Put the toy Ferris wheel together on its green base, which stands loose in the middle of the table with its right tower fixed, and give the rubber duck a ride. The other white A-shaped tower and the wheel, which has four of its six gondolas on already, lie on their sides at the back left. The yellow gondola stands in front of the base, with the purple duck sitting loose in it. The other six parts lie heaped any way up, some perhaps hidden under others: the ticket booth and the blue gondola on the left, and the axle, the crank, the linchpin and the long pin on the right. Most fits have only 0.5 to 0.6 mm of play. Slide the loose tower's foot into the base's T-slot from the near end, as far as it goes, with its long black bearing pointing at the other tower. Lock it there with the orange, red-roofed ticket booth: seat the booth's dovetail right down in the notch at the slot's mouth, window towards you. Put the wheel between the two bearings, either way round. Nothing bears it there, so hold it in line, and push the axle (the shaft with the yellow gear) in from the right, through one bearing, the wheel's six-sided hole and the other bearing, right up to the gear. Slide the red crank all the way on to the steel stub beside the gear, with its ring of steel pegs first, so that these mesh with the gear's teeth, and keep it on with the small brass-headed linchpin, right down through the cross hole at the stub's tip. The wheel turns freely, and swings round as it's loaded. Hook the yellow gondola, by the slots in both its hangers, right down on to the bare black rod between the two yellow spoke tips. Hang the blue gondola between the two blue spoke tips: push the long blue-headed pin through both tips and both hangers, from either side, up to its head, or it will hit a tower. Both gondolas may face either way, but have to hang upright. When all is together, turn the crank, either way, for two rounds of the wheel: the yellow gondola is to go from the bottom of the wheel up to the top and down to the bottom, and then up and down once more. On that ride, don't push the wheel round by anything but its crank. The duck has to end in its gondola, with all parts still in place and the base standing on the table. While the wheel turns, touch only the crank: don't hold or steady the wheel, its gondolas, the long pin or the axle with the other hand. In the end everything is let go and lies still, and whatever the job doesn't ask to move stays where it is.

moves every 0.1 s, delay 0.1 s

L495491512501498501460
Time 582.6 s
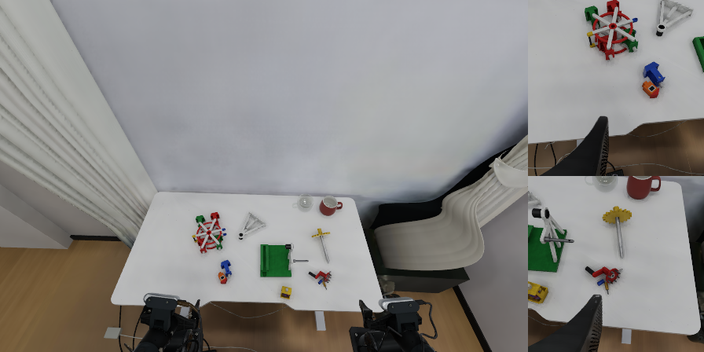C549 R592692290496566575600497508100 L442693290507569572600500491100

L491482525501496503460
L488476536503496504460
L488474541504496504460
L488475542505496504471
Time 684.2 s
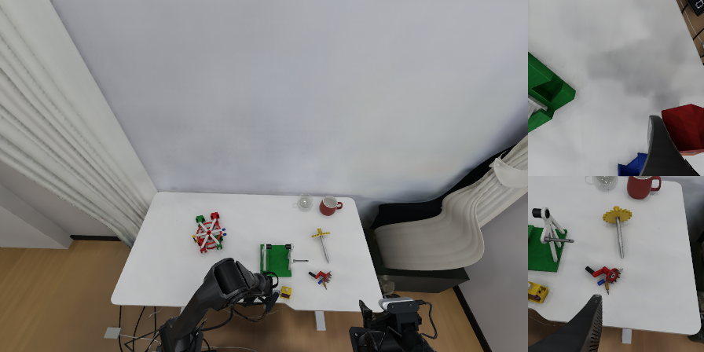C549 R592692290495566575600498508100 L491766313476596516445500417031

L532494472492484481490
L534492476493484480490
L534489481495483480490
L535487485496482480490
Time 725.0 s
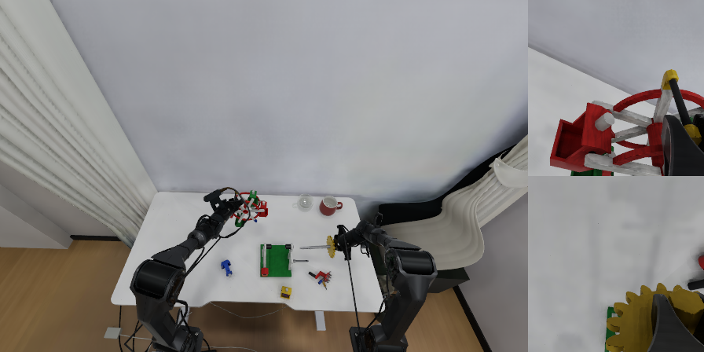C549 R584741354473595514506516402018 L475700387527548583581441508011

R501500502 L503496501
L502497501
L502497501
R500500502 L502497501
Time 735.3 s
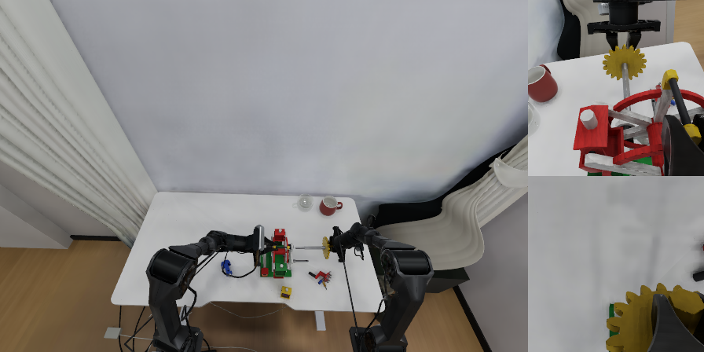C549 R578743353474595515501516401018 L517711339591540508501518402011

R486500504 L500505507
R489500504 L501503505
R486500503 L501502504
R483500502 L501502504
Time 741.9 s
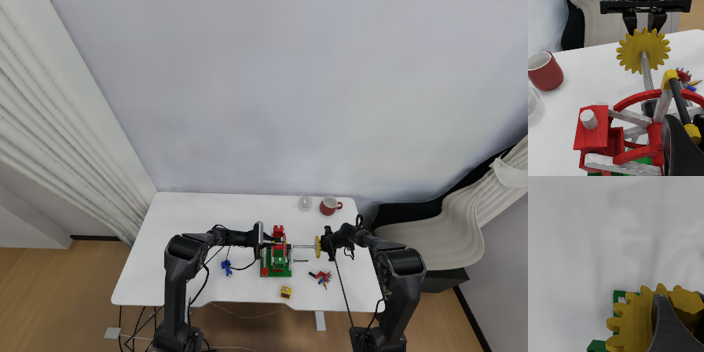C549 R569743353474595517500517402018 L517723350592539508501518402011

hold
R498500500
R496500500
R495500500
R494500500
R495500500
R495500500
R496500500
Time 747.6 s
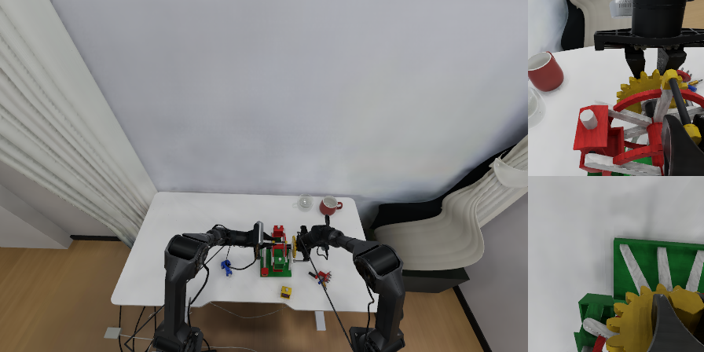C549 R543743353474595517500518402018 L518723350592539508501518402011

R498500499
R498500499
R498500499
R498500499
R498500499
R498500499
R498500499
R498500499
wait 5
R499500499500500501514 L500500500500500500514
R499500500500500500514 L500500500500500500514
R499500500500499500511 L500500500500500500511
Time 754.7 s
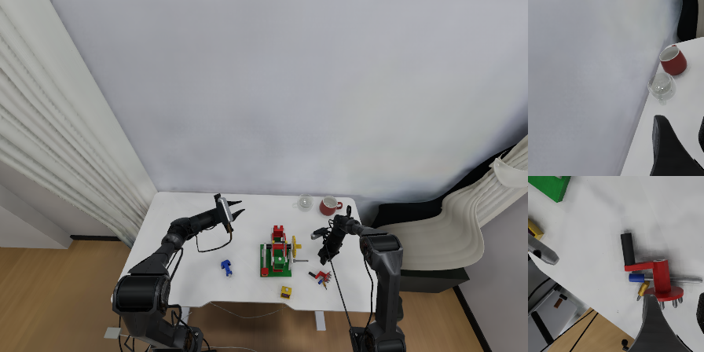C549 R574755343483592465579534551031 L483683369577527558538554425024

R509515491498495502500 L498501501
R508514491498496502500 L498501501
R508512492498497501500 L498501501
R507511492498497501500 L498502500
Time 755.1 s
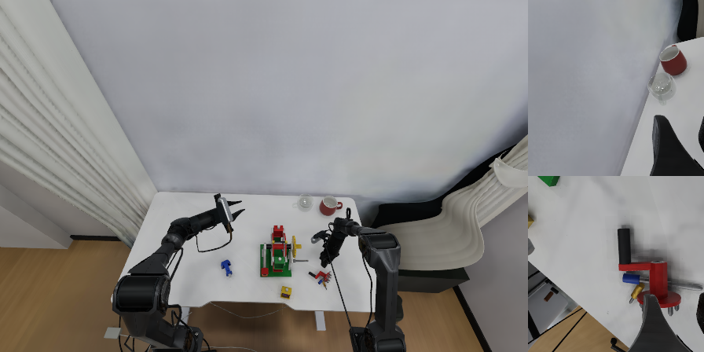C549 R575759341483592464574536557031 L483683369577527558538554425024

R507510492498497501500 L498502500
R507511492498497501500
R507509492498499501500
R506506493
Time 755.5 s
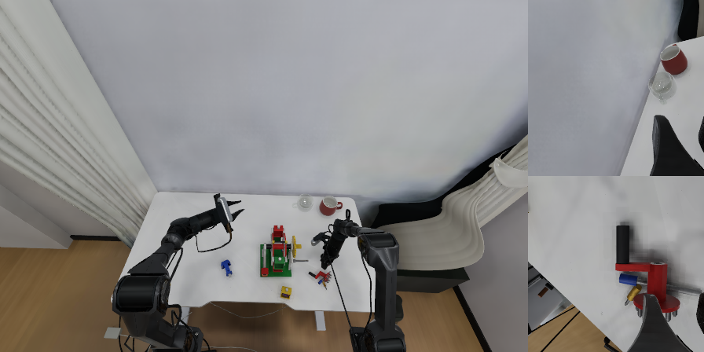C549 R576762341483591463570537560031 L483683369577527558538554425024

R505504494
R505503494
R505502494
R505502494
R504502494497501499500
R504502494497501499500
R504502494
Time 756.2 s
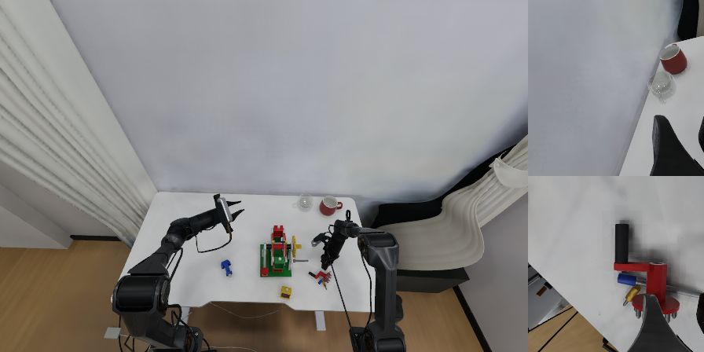C549 R576763340483591462570538561031 L483683369577527558538554425024

R504501495
R504501495
R504500495
R504500496
R504500496
R504500496
R504500496
R504500496
R503500496
R502500496
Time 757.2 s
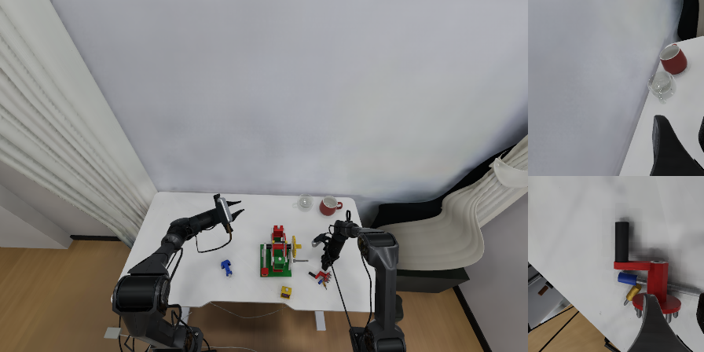C549 R577763340483591462570539560031 L483683369577527558538554425024

R501500497
R501500498
R501500498
R501500498
R501500498
R501500498
R501500498
R501501498
R501501498
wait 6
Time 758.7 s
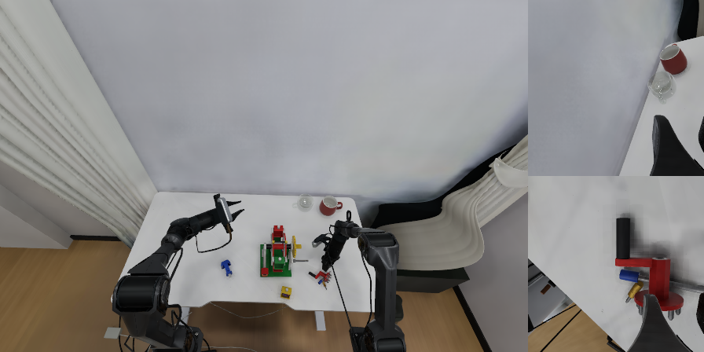C549 R577763339483590461571539559031 L483683369577527558538554425024

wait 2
R499504499501500500496
R497508497
R497510497
R496508500
R496508500
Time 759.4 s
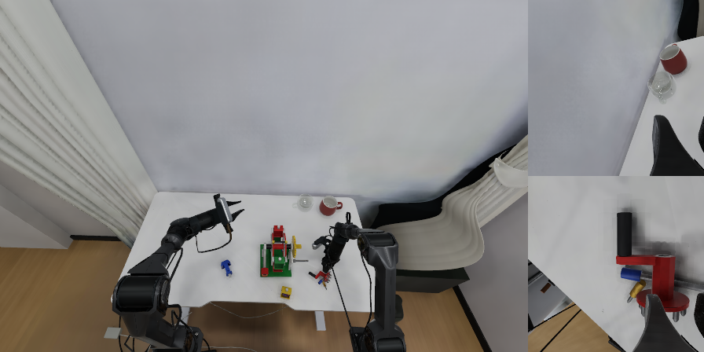C549 R577765337483590460571539558028 L483683369577527558538554425024

R496508500
R495509500
R495509500
R494507501
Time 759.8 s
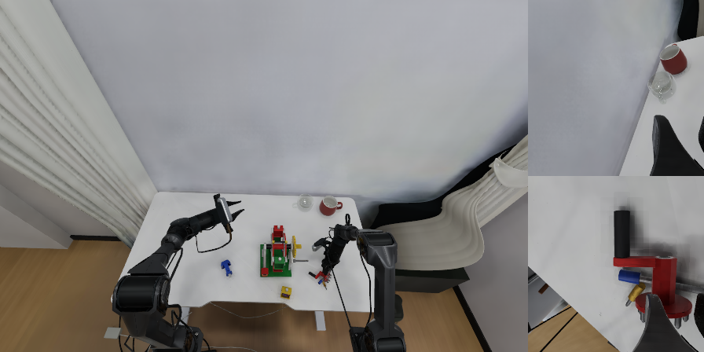C549 R578768336484590460571539558028 L483683369577527558538554425024

R494504501
R495502502
R495501503
R495501503
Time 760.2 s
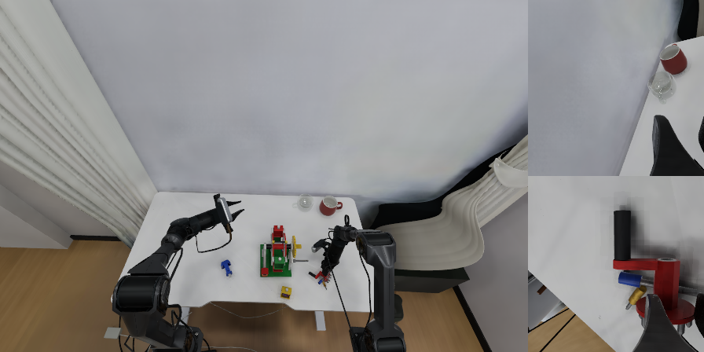C549 R578769335484590460571539559028 L483683369577527558538554425024

R495501503
R495501503
R495501503
R495501503
R496500503
R498500502
hold
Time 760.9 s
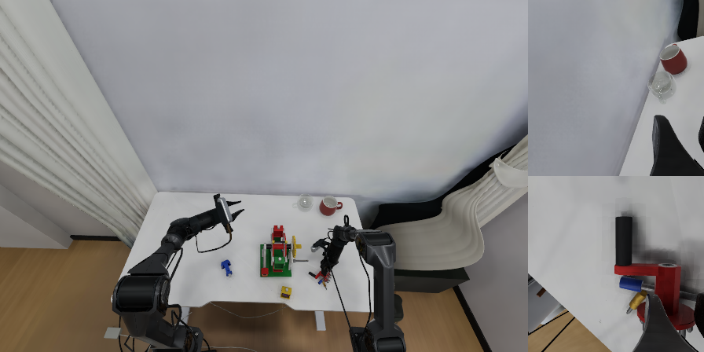C549 R577769336483590461571539559028 L483683369577527558538554425024

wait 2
R498504499
R498507498
R498509496
R498509495
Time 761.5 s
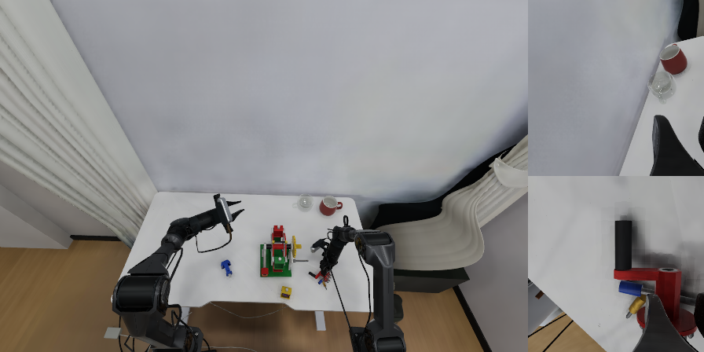C549 R576770336483591461571538559028 L483683369577527558538554425024

R498508496
R498507496
R498507496
R499506496
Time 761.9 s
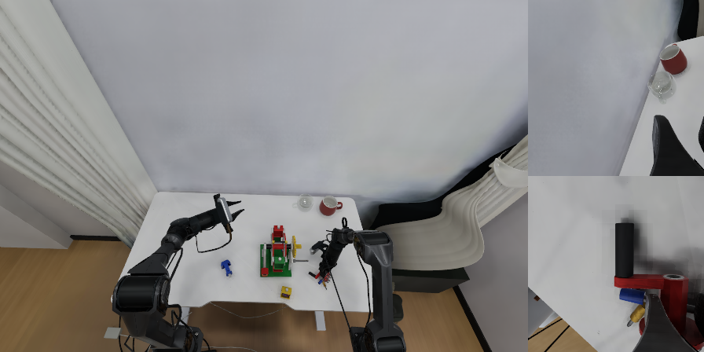C549 R576773335483591461571538559028 L483683369577527558538554425024

R499504497
R500502498
hold
hold
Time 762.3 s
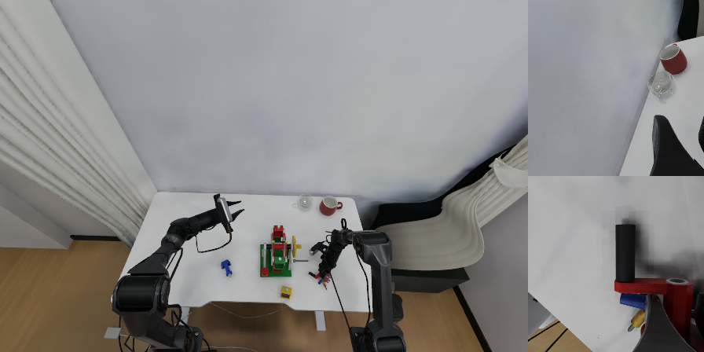C549 R575774334483591462571538559028 L483683369577527558538554425024

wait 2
R500500498499499500472
R500500499499499500472
R500501500500500500482
R500501499499500500482
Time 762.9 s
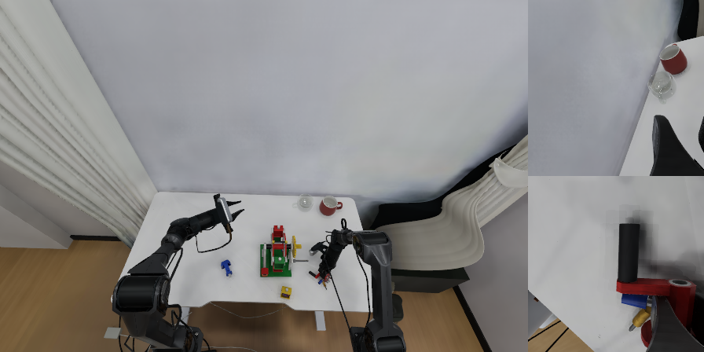C549 R575774334483591461571539559019 L483683369577527558538554425024

R500501500499499500482
hold
hold
hold
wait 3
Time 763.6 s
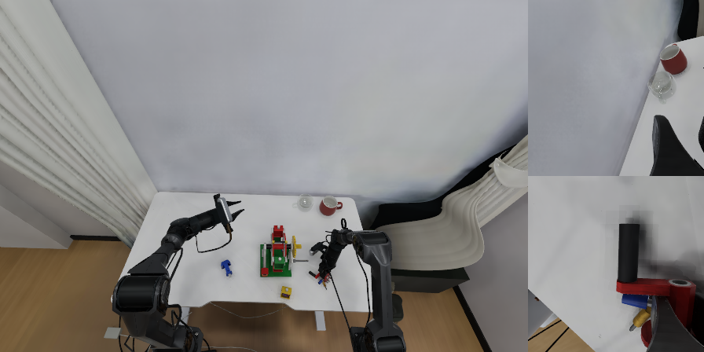C549 R575774334483590461571539559019 L483683369577527558538554425024

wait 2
R501491500
R501481499
R501471499
R501463499
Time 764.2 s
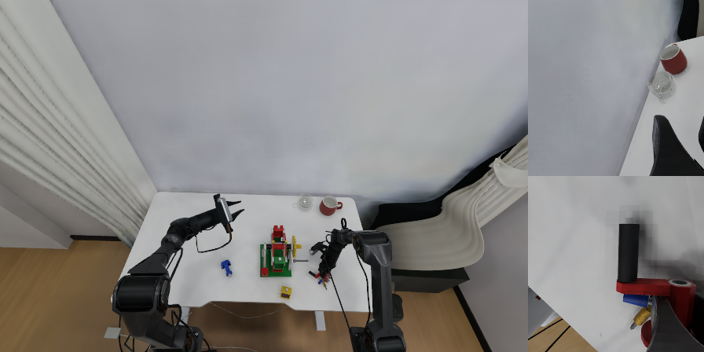C549 R575773334483590460570539559019 L483683369577527558538554425024

R502471498
R502482497
R502490497
R502492498
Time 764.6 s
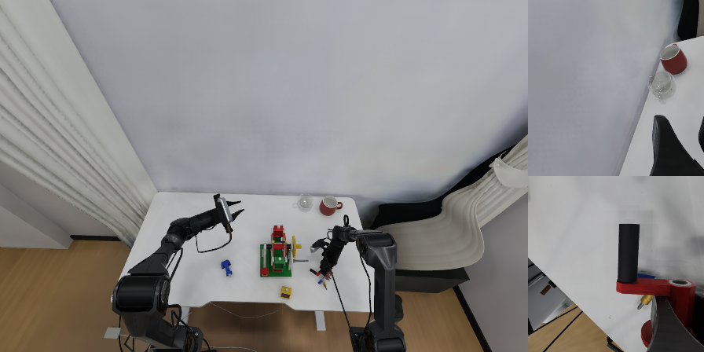C549 R575766334483590461570539560019 L483683369577527558538554425025

R502492498
R502492498
R502492498
R502492498
R502492498
R502492499
R502492499
R501494499
R501495499
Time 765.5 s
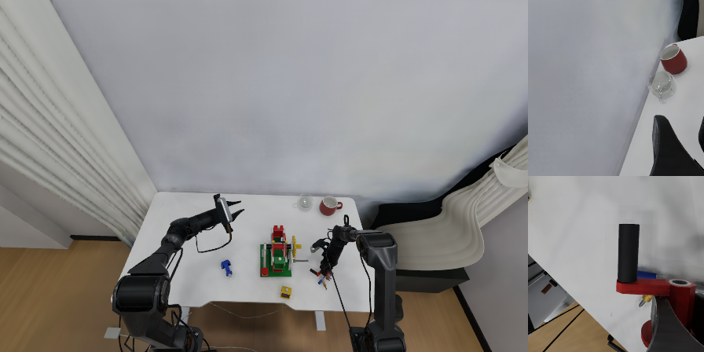C549 R575766334483590460570539559019 L483683369577527558538554425024

R501495499
R501495499
R501495499
R501496500
R500497500
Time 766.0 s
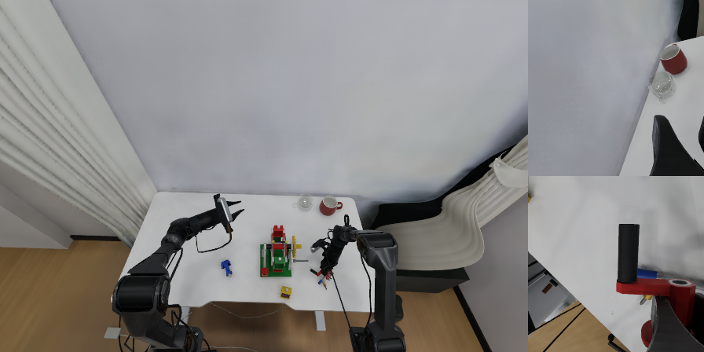C549 R575765334483590460570539559019 L483683369577527558538554425024

hold
hold
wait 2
R498496502503505499490
R497493504505510498490
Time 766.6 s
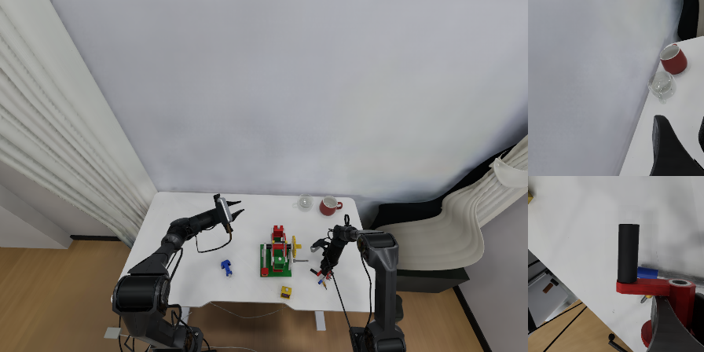C549 R575764334483590460571539559019 L483683369577527558538554425025

R496490508507516496490
R495488511509520496490
R494486512509523496490
R494486512510524497490
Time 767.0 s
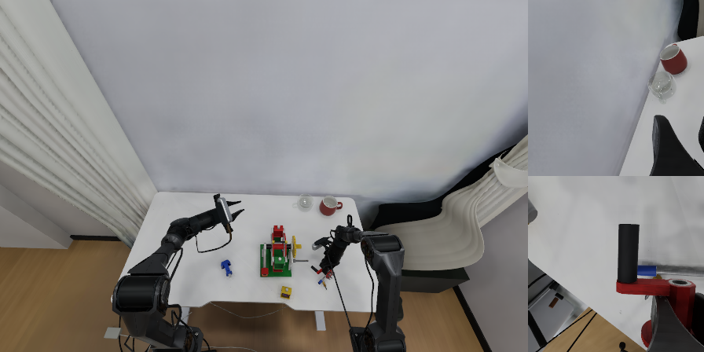C549 R575760334482593468581532549019 L483683369577527558538554425025

R494486513510525497490
R495486513510525498490
R497485514511525499490
R499485515511525500490
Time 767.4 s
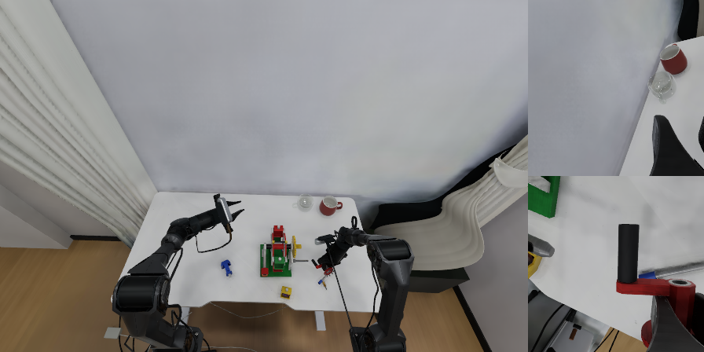C549 R574755336480596481592525529019 L483683369577527558538554425025

R500485516512525500490
R501485516512525500490
R503484517513525501490
R505484517513524501490
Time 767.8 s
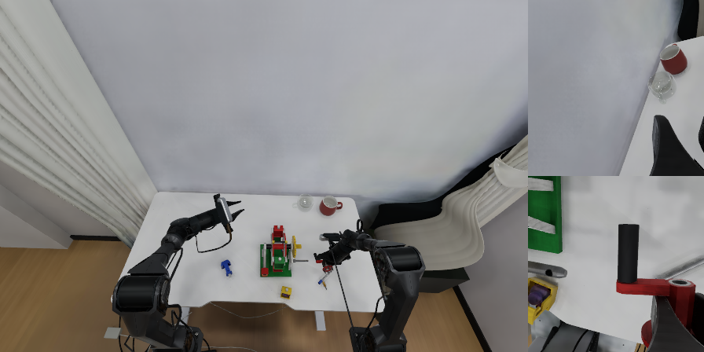C549 R574749338478598496597522508019 L483683369577527558538554425025

R507483517513524502490
R509483517513525502490
R511483517514525502490
R513482516514525502490
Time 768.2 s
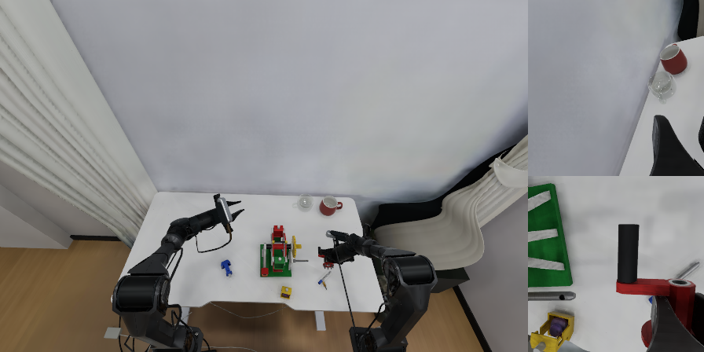C549 R575744341478597513596523487019 L483683369577527558538554425025

R515482515514525502490
R517481515514525502490
R519482513514525501490
R520483512513525501490
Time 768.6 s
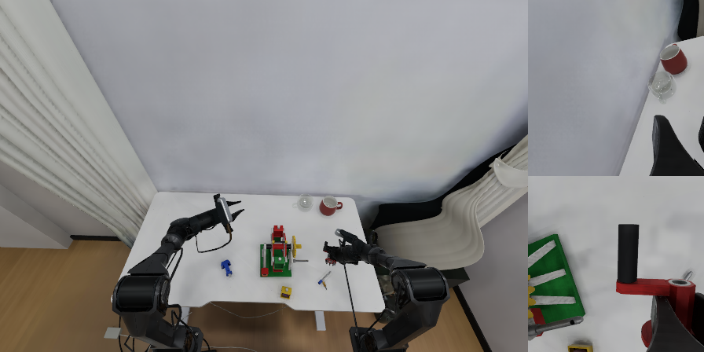C549 R579739343482594530590528467019 L483683369577527558538554425025

R518484511513525502490
R516485510513524502490
R515487510513523503490
R514489510513522503490
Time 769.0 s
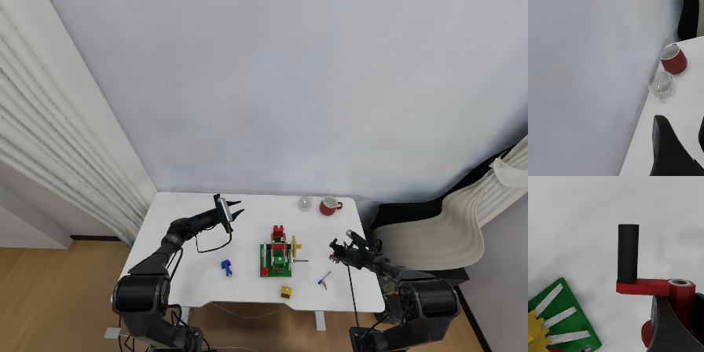C549 R584735343490589544577535446019 L483683369577527558538554425025

R511491510512522504490
R508493509512523505490
R505496509512524506490
R503499508511525507490
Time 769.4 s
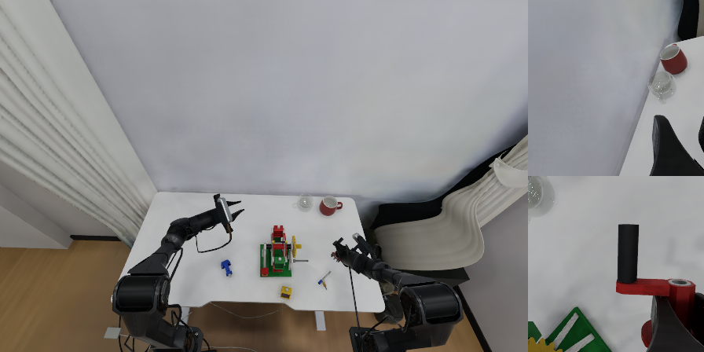C549 R586733344497584554562544435019 L483683369577527558538554425025

R499504508511524508490
R495510507510524509490
R488518505510524509490
R482522504510523510490
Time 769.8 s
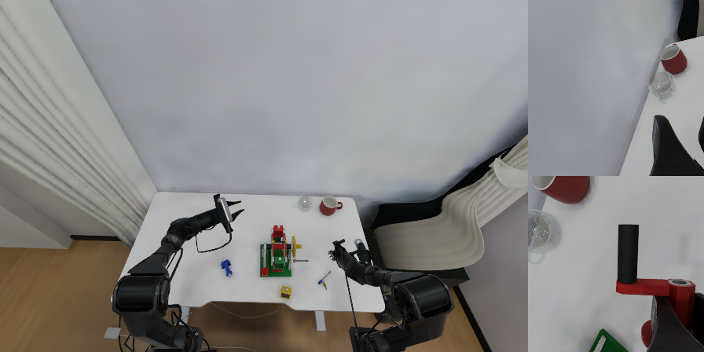C549 R583736345504579561540555426019 L483683369577527558538554425025

R479524500512522510490
R479523498514521509490
R488515499511515506490
R490509499512512505490
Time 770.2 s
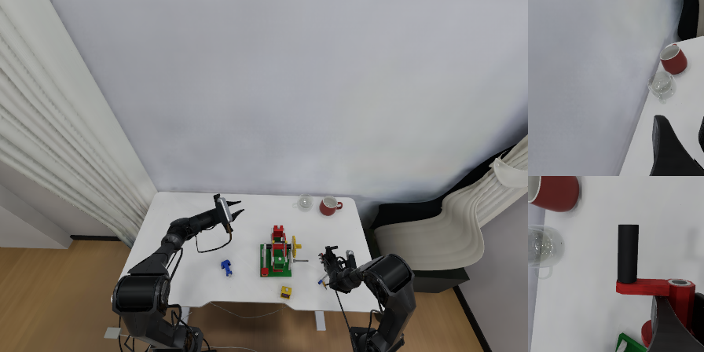C549 R574745343510574567518565426019 L483683369577527558538554425025

R490507498513510505490
R488507497513509505490
R493503499510507503490
R494500501508505501490
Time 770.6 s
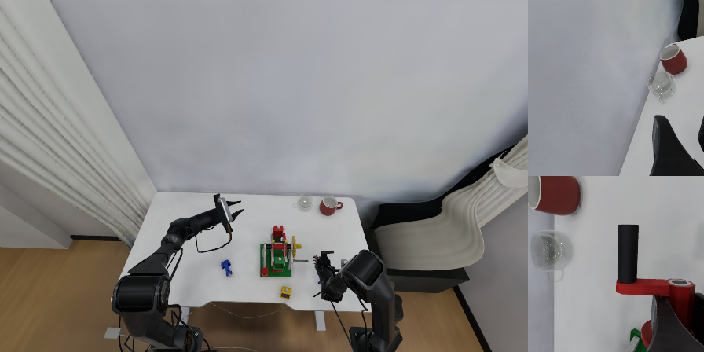C549 R569748341512567573506573432019 L483683369577527558538554425025

R494498502506503500490
R493497504506503500490
R493497505505502500490
R493497505505502499490
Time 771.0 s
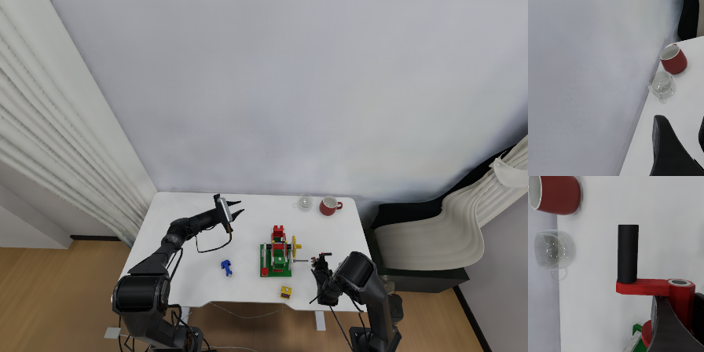C549 R567749340513565575503575434019 L483683369577527558538554425025

R494498505505502499490
R494498505505502499490
R497497505505502499490
R499496505504501499490
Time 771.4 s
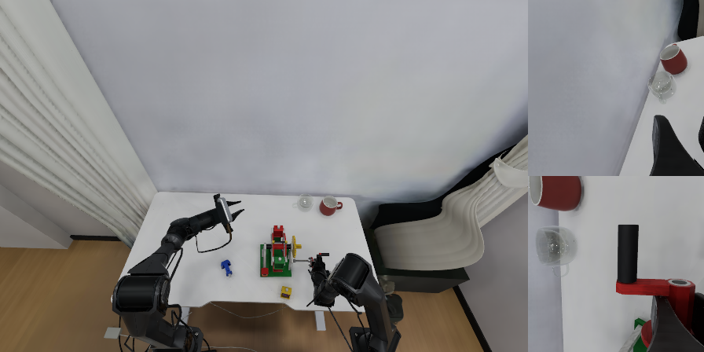C549 R564749340513564576502576435019 L483683369577527558538554425025

R501496505504501498490
R502497506504501498490
R501497506504501498490
R501496506504501498490
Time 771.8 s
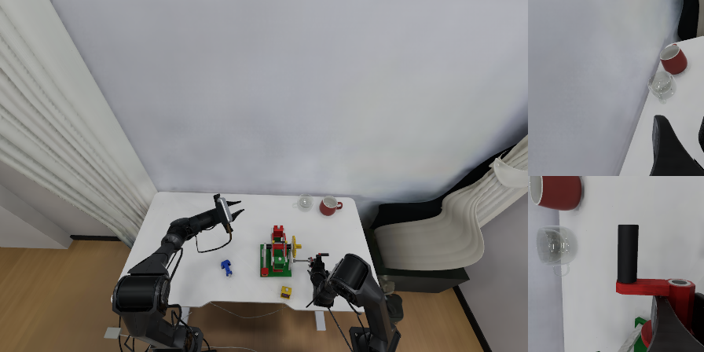C549 R563749340513564576502576435019 L483683369577527558538554425025

R502496506504501498490
R502497506504501498490
R502496506504501498490
R502496506504501498490
R501496506504501498490
R501496506504500498490
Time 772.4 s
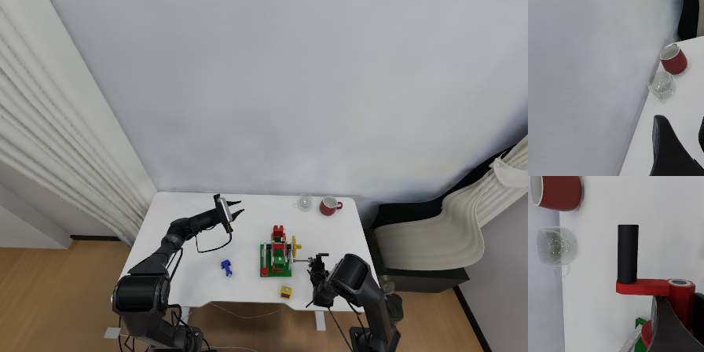C549 R563749340513564576502576435019 L483683369577527558538554425025

R501497505504500498490
R501497505503500498490
R500497505503501498490
R499497505503500498490
R497497505503500498490
R496497504503500498490
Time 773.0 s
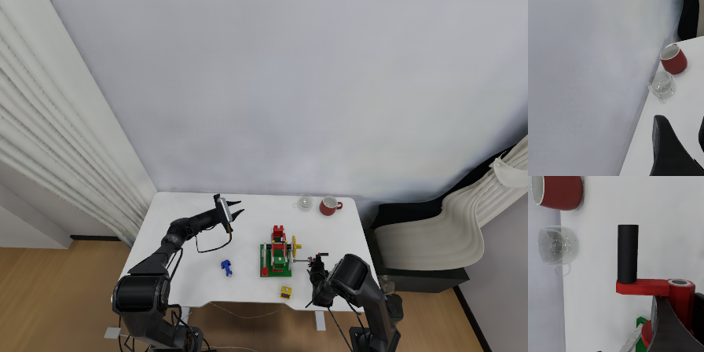C549 R563749340513564576502577436019 L483683369577527558538554425025

R497497504503501498490
R499498504
R501498504
R501499504
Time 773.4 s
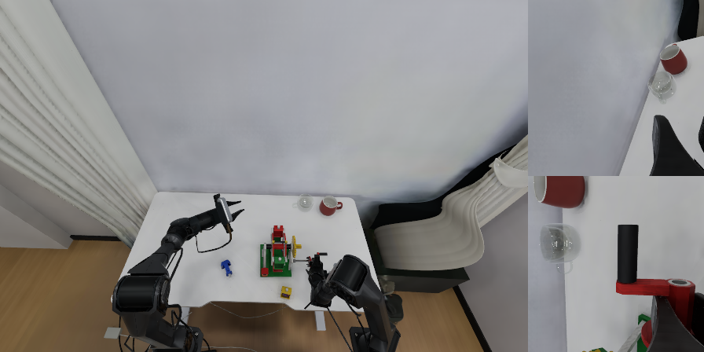C549 R562749340513563577502577436019 L483683369577527558538554425025

R501499503
R501499503
R501499504
R502499504
R502499504
R502499504
R502499504
R502499504
R501498503
R501498503
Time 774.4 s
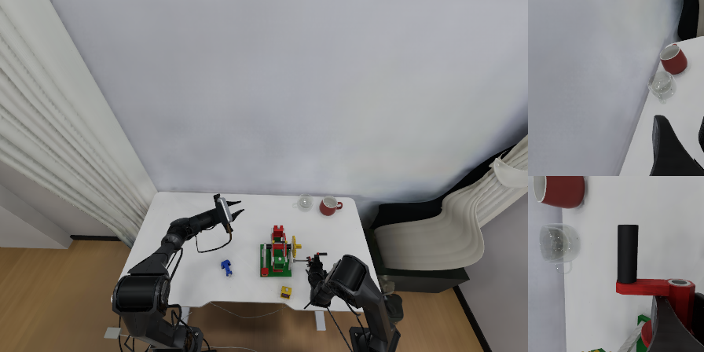C549 R562749340514563577502577436019 L483683369577527558538554425025

R501498502
R501498502
R500498502
R500498502
R500498502
R501498501
R501498501
hold
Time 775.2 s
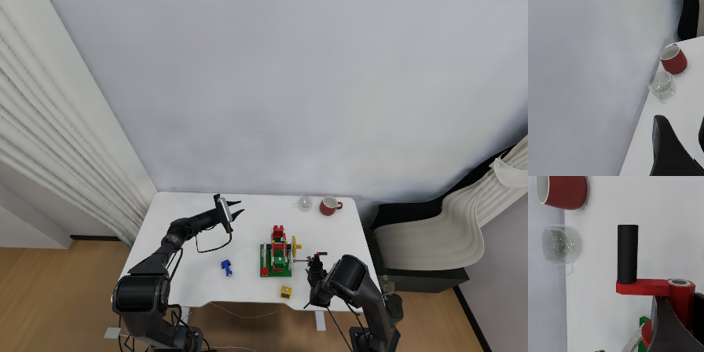C549 R562749341515562577503578437019 L483683369577527558538554425025

hold
hold
hold
hold
hold
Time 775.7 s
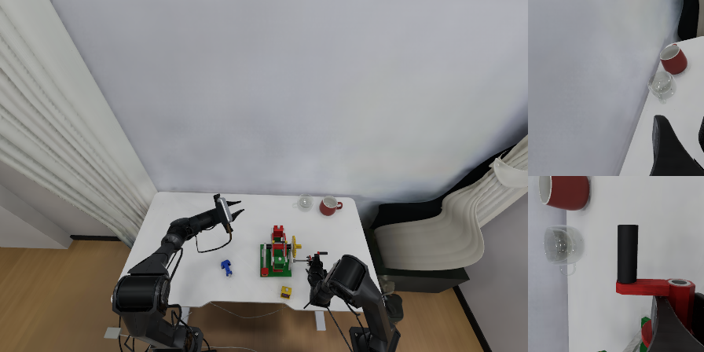C549 R562748341515561578503578438019 L483683369577527558538554425025

hold
R498500500
R496500500499499501490
R496500500
R496500500
R497500500
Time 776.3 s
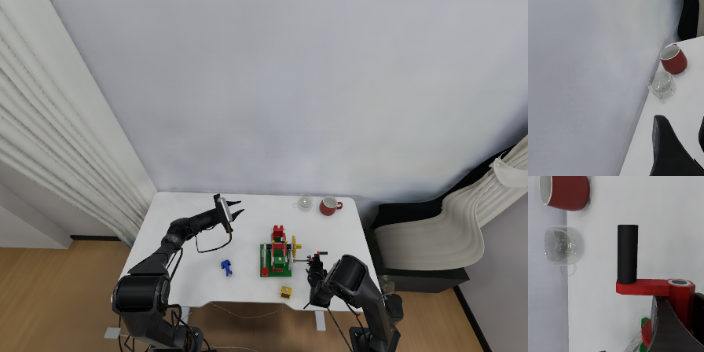C549 R562748341515561577503578438019 L483683369577527558538554425025

R497500500
R497500500
R497500500
R497500500
R497500500
R497500500
R497500500
R497500500
R498500500
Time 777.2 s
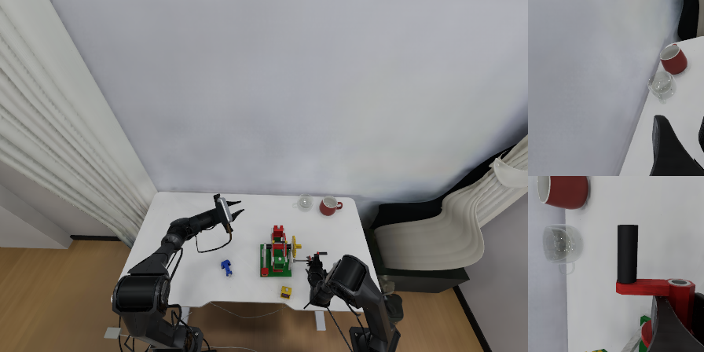C549 R562748341514562577503578437019 L483683369577527558538554425025

hold
R498500501
R498499501
R497499501
R497499500
R498500500
R499500500
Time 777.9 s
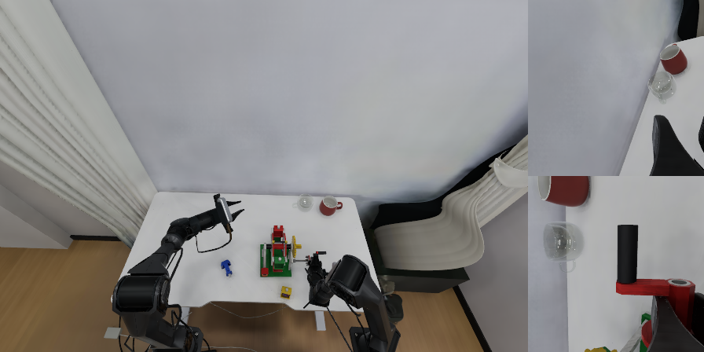C549 R561748341514562577503578437019 L483683369577527558538554425025

R498500499
R498501499
R498501499
hold
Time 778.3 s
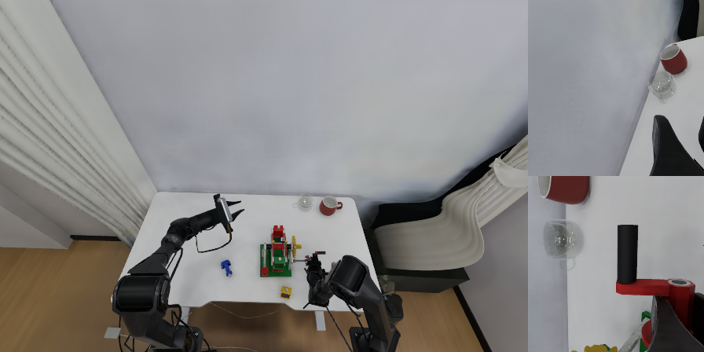C549 R560748341513562577503578437019 L483683369577527558538554425025

R496501500
R493501500
R494501500
R495501500
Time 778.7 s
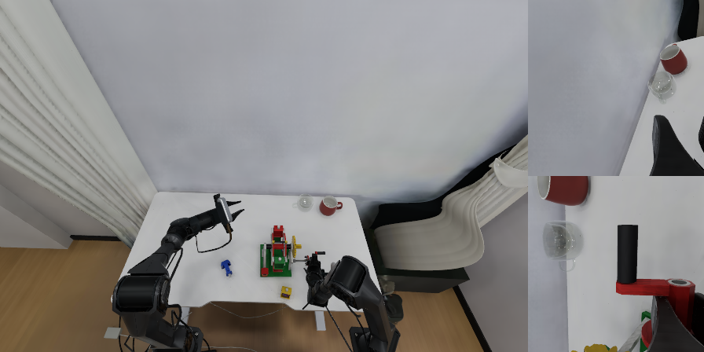C549 R560748341514562577502578437019 L483683369577527558538554425025

R496501500
hold
hold
hold
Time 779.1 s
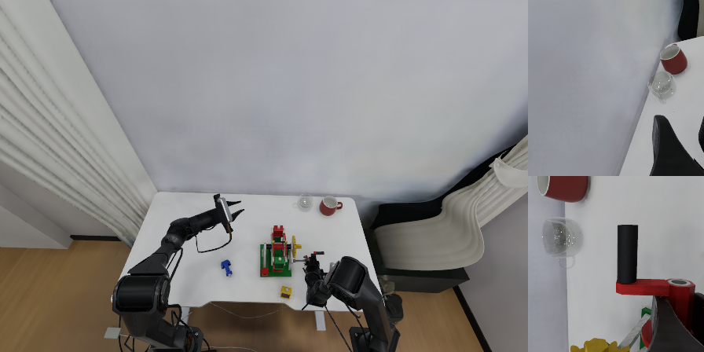C549 R558748341514562577502578437019 L483683369577527558538554425025

R496501500
R493501500
R490501500
R490501500
R490501500
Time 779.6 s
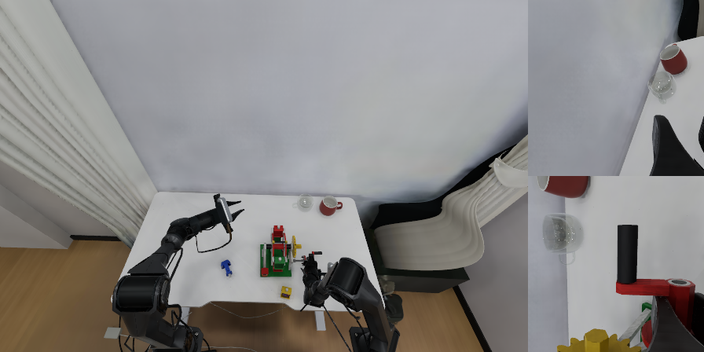C549 R556748341514562577502578437019 L483683369577527558538554425025

R489501500
R489501500
R489501500
R490501500
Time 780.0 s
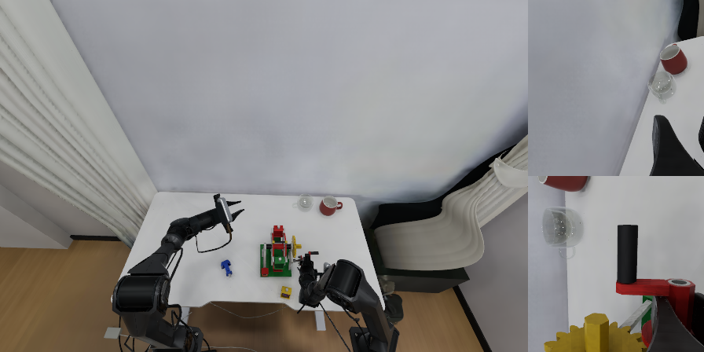C549 R552748341514562577502578437019 L483683369577527558538554425025

R491501500
R494501500
R496501500
R497501500
